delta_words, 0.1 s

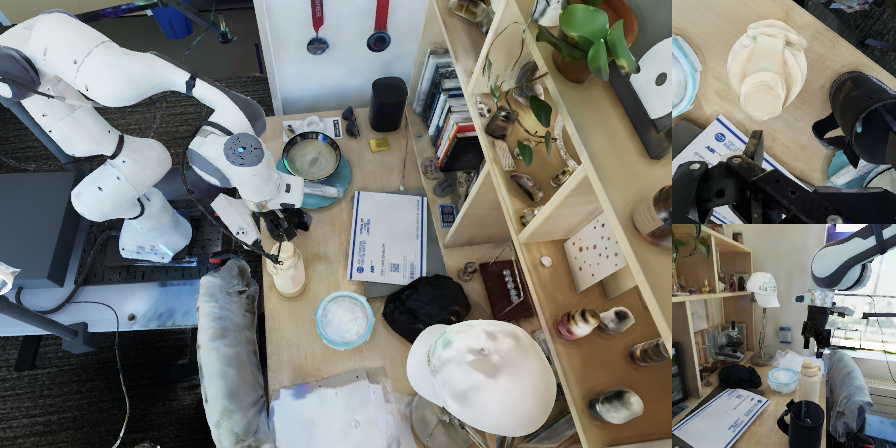R -145 957 487, 5 100 8, -64 -3 77, 90. Camera 1266, 0 89 45, 100 0 0

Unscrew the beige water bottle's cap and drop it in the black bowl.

R right 8 down 9 near 25 tipnear 2 cw 4 tipleft 2 close 1
